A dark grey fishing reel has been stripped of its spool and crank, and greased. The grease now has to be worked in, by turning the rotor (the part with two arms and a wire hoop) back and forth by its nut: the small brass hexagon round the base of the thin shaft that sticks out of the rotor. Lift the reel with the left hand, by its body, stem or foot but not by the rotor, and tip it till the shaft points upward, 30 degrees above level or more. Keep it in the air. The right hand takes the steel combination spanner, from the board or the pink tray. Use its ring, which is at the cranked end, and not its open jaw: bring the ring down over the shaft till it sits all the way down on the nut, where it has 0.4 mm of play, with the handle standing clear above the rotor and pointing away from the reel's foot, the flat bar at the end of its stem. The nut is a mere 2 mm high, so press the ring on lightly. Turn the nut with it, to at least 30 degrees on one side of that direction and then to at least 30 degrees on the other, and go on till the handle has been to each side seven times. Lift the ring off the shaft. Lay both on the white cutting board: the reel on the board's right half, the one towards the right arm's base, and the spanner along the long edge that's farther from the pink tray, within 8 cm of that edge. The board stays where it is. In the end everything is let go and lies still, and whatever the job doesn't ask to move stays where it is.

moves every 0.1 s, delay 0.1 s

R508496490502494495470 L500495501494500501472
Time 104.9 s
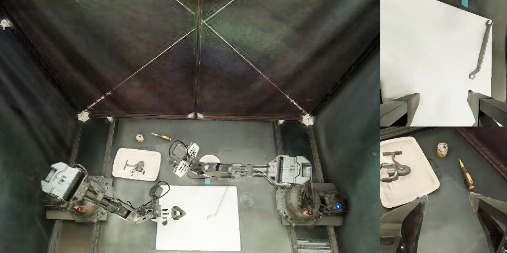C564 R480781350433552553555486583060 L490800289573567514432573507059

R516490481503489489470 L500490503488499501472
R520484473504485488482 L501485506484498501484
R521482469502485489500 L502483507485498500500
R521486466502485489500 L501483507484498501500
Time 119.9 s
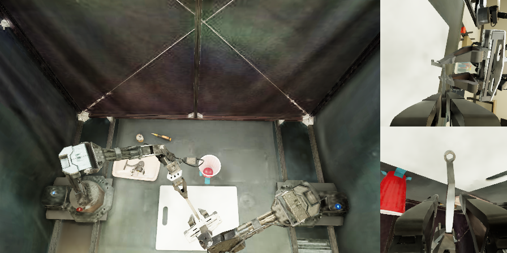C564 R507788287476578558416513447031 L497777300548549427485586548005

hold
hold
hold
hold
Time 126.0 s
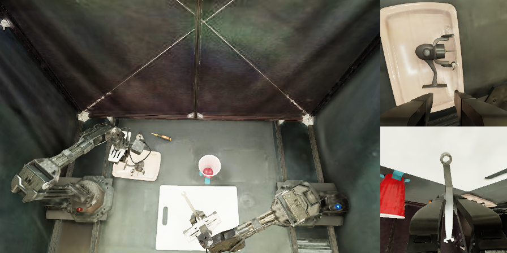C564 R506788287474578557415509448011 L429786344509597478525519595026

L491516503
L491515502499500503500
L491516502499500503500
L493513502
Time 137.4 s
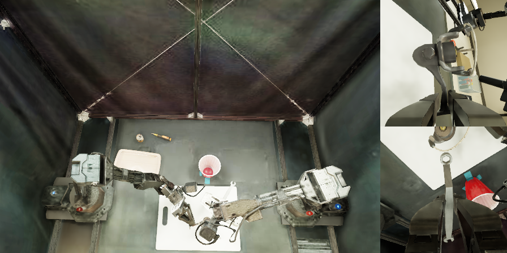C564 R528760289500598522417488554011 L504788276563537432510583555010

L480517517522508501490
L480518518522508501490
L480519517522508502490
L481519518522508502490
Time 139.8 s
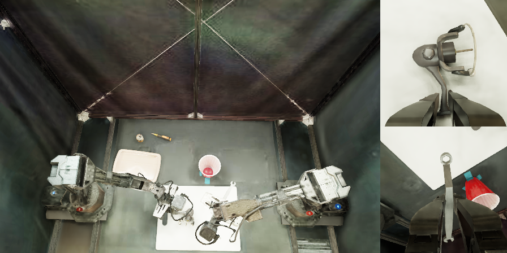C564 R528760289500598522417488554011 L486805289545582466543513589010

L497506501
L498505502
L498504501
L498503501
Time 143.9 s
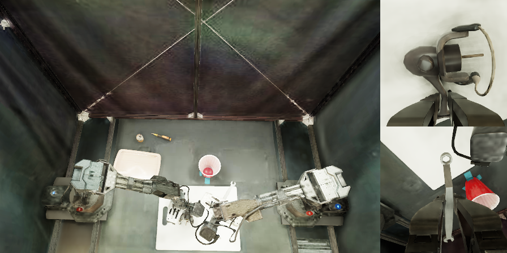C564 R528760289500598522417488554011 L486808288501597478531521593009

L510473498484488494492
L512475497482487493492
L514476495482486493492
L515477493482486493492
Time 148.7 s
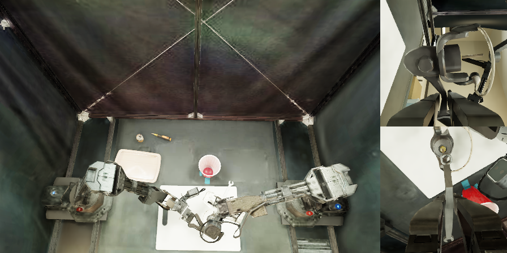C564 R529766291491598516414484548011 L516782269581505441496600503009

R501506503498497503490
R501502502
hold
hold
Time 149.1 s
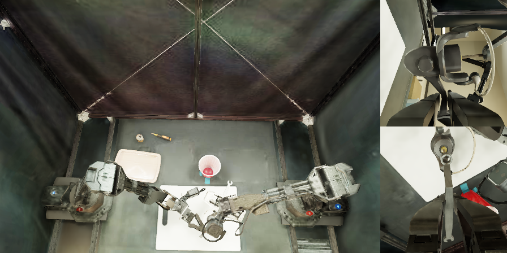C564 R529767291487598514413482546011 L517782269581505441497600503009

hold
R502500501
hold
hold
hold
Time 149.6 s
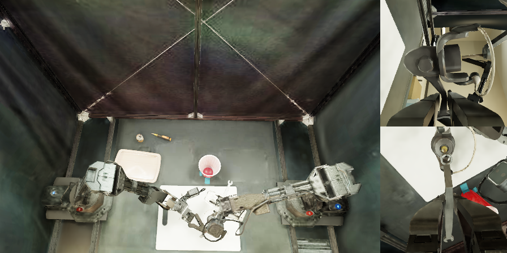C564 R529767291487598514413482546011 L517782268581505441497600503009

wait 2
R498504500
R498507499500500498490
R498507499
R498510499500501497490
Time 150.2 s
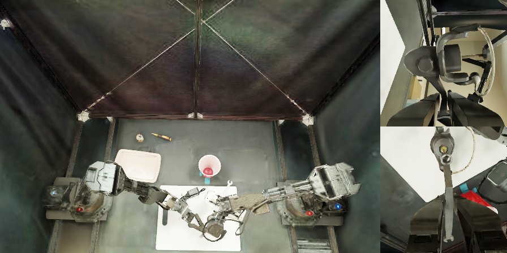C564 R529768291487598514413482546011 L517782268581505441497600503009

R497510499500500497490
R497511499501500496490
R496510499501500497490
R496507499
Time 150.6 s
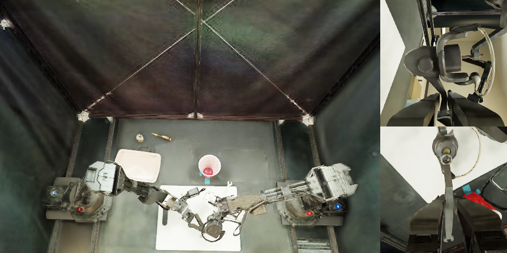C564 R529771291490599514413485546011 L517782269581505441497600503009

R496503499
R497502499
R497501499
R498501499
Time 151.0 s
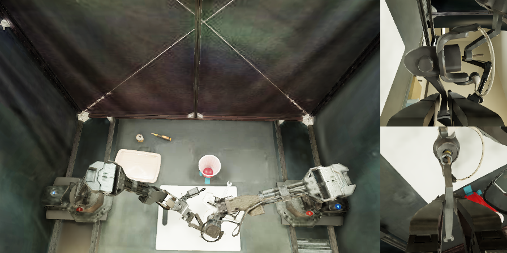C564 R529772291492599514412486546011 L517782269581505441497600503009

R498500499
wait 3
R500500500
R499501500
R499501500
R499502500500500499490
R499502500
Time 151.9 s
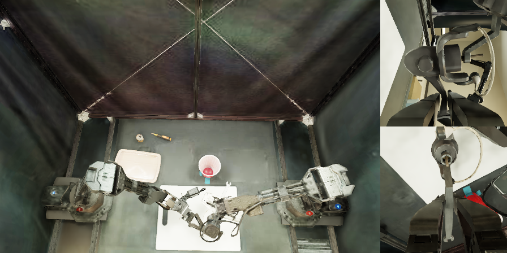C564 R528772291492599514412486546011 L517782269581505441497600503009

R500502500
R500502500
R500502500
R500503500
R500502500
R500502500
R500502500
R500502500
R500502500
R500502500
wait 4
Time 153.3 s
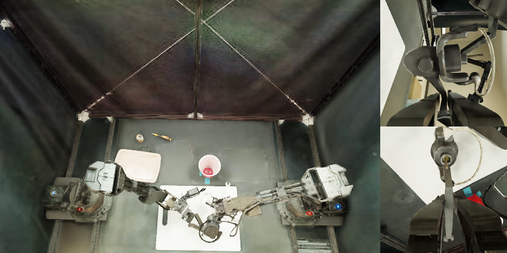C564 R528773291492599514412486546011 L517782269581505441497600503009

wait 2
R501501500
R501501500
R501502500
R502502500
R502502500
R502502500
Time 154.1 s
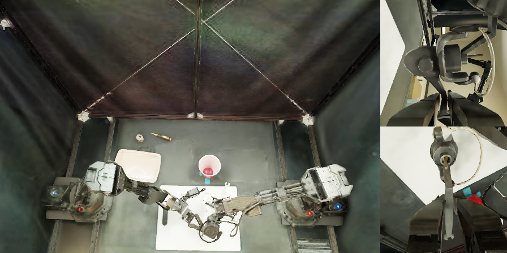C564 R528774291492599514412486546011 L517782268581505441497600504009

R502501500
R502501500
hold
R502500500
R502498499
R501497499
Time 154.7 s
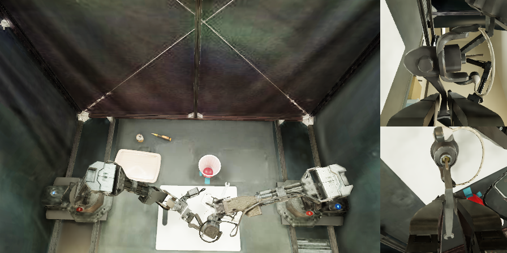C564 R528774291492599515412486546011 L517782269581505441497600503009

R501497500
R501497499
R501498499
R501499499
R500499499
R500500499500501499490
R500501499
hold
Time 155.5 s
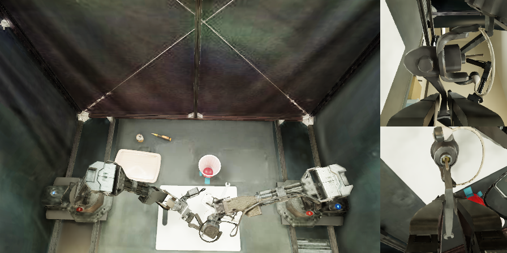C564 R528774291493599515412487546010 L517782269581505441497600503009

hold
hold
hold
hold
R499499498
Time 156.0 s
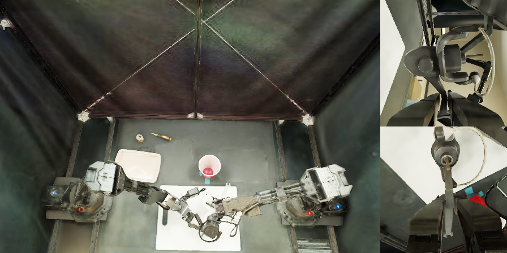C564 R528775291493599515412487547010 L517782269581505441497600503009

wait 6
R495499501502491501490
R491499503503483502490
R489499504504477502490
R489499504504477502490
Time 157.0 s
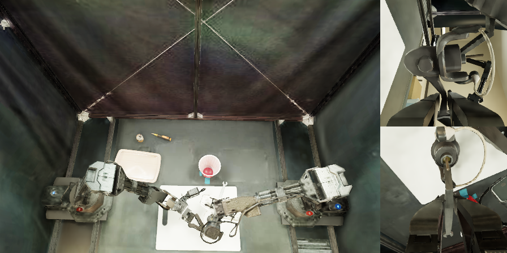C564 R526774292491598516407486535010 L517782268581505441497600503009

R489498503504477502490
R489499503504478502490
R490498501504478502490
R491498501504478501490
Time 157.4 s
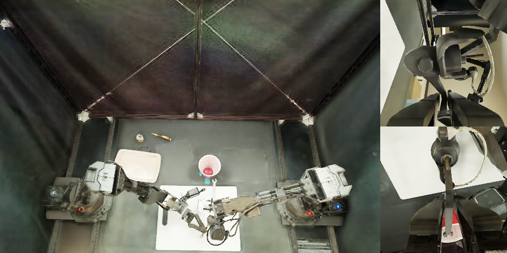C564 R523774293485598516401484506010 L517782268581505441497600503009

R499500501501494500490
R506502501498511499490
R510502500496520498490
R511502500496522498490
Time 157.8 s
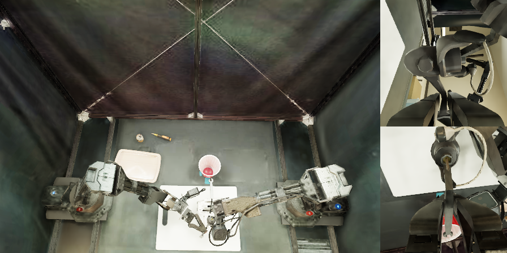C564 R523774292484597516401484503010 L517782268581505441497600503009

R511502499496522498490
R511502498496523498490
R511501497496523498490
R511502497496523498490
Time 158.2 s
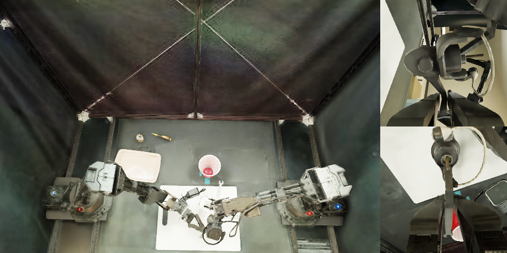C564 R526774292490598516406486532010 L517782268581505441497600503009

R510502496496522498490
R510501495496522498490
R509501494496522498490
R509501494496523498490
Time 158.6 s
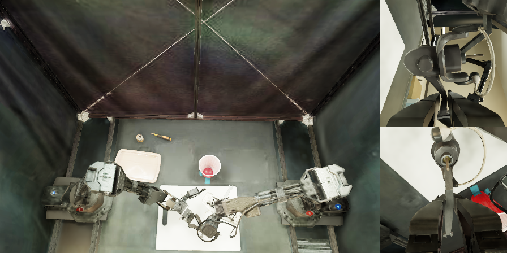C564 R529775290496599514419489558010 L517782268581505441497600503009

R508502493496523498490
R507501492495522498490
R506501492495522499490
R506501491496522499490
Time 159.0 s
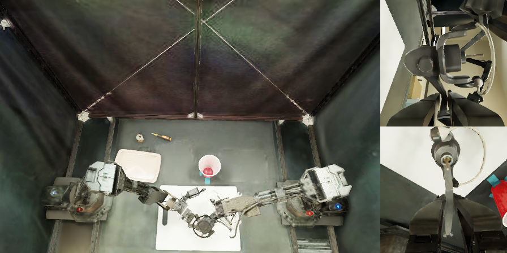C564 R532775287502599510439493579010 L517782268581505441497600503009

R505501491496523499490
R503501492496523499490
R500500500499505501490
R497501506502489501490
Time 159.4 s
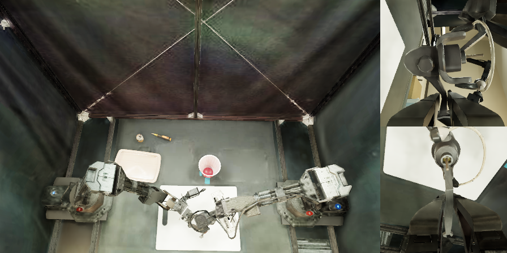C564 R533775284505600506461497592010 L516782268581505441497600503009

R494500509504480502490
R493500510504478502490
R492500510504477502490
R492500510504477502490
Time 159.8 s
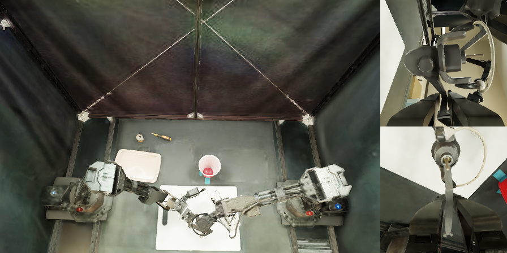C564 R532775287502599510442493581010 L517782268581505441497600503009

R491500509504477502490
R490499508504477503490
R490499508504477503490
R490499507504478502490
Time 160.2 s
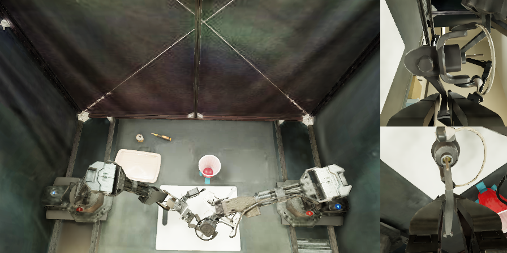C564 R530775290497599514421489560010 L517782268581505441497600503009

R490499506504478502490
R490500506504478502490
R489499505504477502490
R489498504504478503490
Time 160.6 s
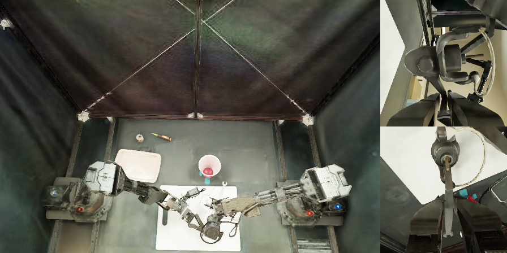C564 R526774292491598516407486534010 L517782268581505441497600503009

R492499503503486502490
R493500502502487502490
R492499502503484502490
R492500502502486502490
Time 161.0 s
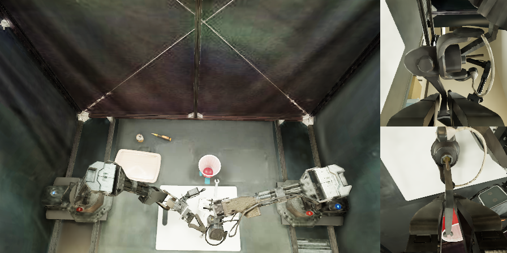C564 R524774292487598517402485513010 L517782268581505441497600503009

R493500502502485501490
R492500501503482501490
R495499501502487501490
R498500501501494501490
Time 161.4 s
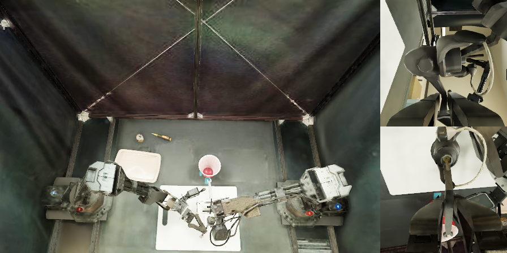C564 R521774292483597516402484493010 L517782268581505441497600503009

hold
hold
hold
R505501501498508500490
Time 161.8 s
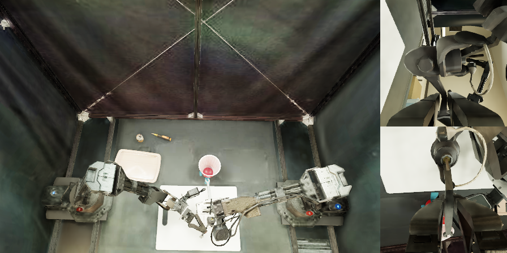C564 R521774292482597516402483490010 L517782268581505441497600503009

R510503502497517499490
R513503501496523498490
R513503500496524498490
R513503499496523498490
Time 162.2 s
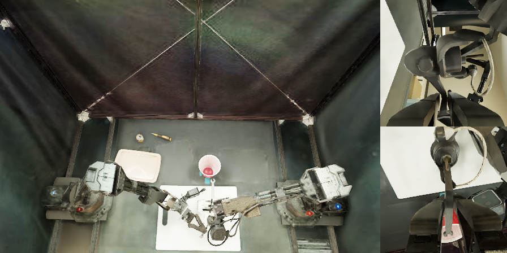C564 R523774292485598516402484509010 L517782268581505441497600503009

R513503498495523498490
R513502497496523498490
R512502496496524498490
R512502495496523498490
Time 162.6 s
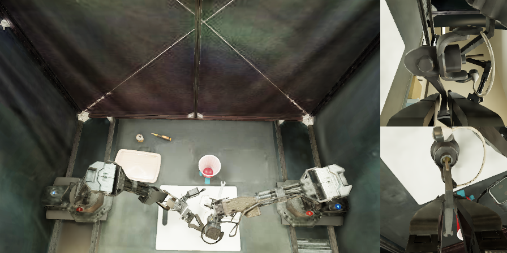C564 R527775291491598516409486538010 L517782268581505441497600503009

R511502495496523498490
R511502494496523497490
R510501493495523498490
R509501492495523498490
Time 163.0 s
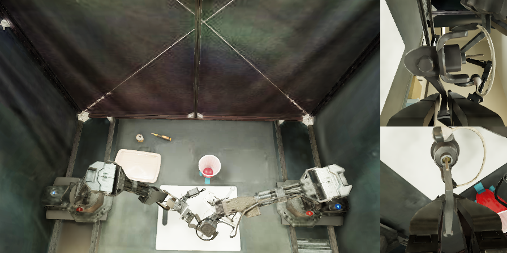C564 R530775290497599513424489564010 L517782268581505441497600503009

R509501492496522498490
R508501491496523498490
R507500491496523498490
R505500491496522499490
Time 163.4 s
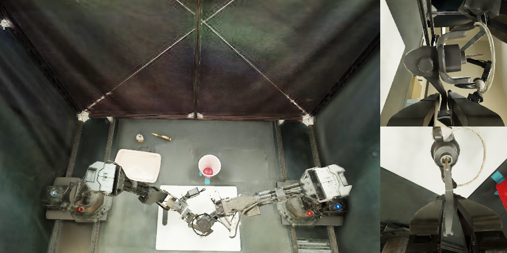C564 R532775287502600509445494584010 L517782268581505441497600503009

R504500491496522499490
R500500498499506500490
R497500505502489501490
R495500509504480501490
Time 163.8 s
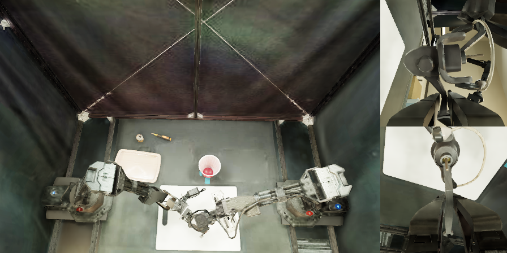C564 R533775285504600506460496591010 L517782268581505441497600503009

R493500510504478502490
R492499509504477502490
R492499508504477502490
R492499508504478502490
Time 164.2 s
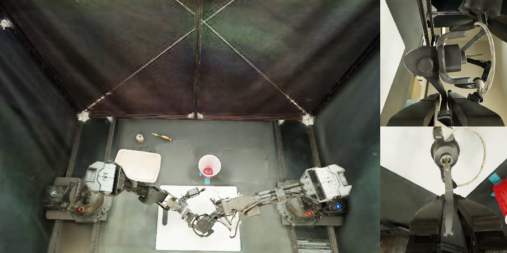C564 R531775288500599511436492576010 L517782268581505441497600503009

R491500507504478502490
R491499507504478502490
R491499506504478502490
R490499505504478502490
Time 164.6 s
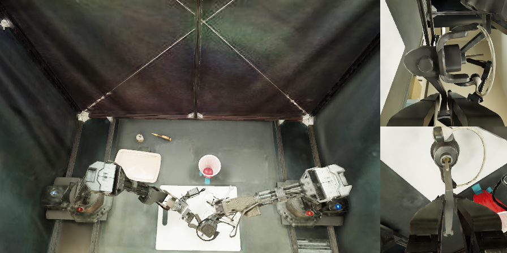C564 R529775291495599514417488555010 L517782268581505441497600503009

R490499505504477502490
R490499505504477502490
R490499504504478502490
R491499502504478501490
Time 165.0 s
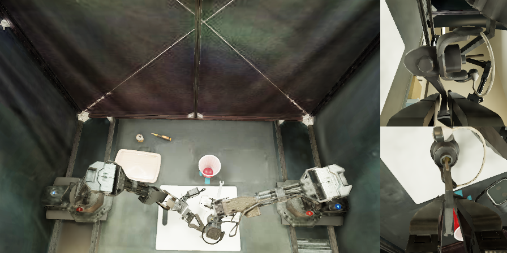C564 R525775292489598516405485527010 L517782268581505441497600503009

R490499502504478501490
R491498501503478501490
R492499500503478501490
R500500500500495499490
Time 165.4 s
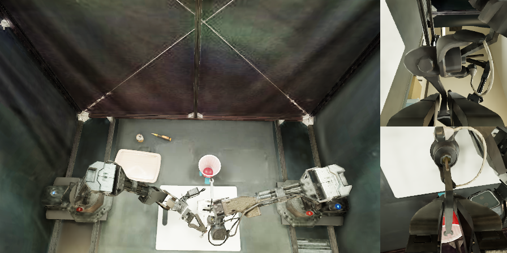C564 R522774293483597516401483499010 L517782268581505441497600503009

R508501500498512498490
R512502500496521498490
R513502499496523498490
R512502498496523498490
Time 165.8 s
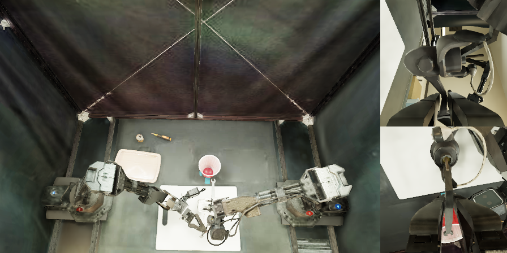C564 R523774293486598516402484511010 L517782268581505441497600503009

R513502497496523497490
R513503496496523497490
R512503495496523497490
R511501494496522498490
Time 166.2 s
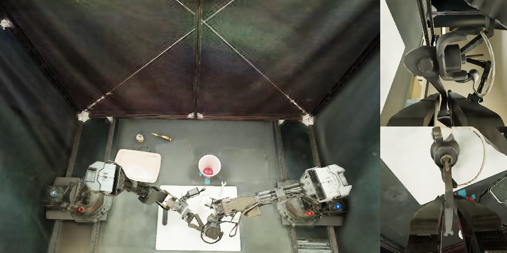C564 R527775292492598516409486540010 L517782268581505441497600503009

R511502494496522498490
R510501493495522498490
R510501492495523498490
R509501492496523498490
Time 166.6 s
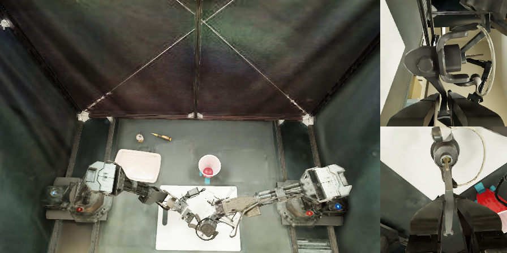C564 R530775290497599513424490564010 L517782268581505441497600503009

R509501491496523498490
R508500491496522498490
R507501491496522498490
R505500491496522498490
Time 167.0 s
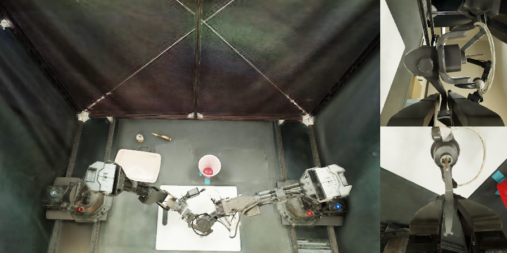C564 R532775287502600509446494584010 L517782268581505441497600503009

R505500491496522499490
R501500498499506500490
R497500505502489501490
R495500509504480501490
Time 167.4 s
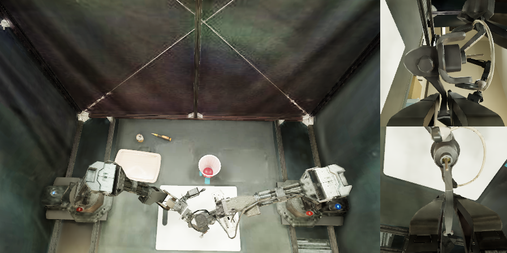C564 R533775285504600506460496592010 L517782268581505441497600503009

R494500509504478501490
R493500509504477502490
R492500508504477502490
R492499508504477502490
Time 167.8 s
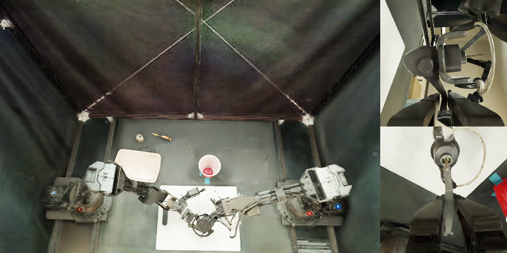C564 R532775288500599511436492577010 L517782268581505441497600503009

R491499507504478502490
R492499507504478502490
R491499507504478502490
R491499506504477501490
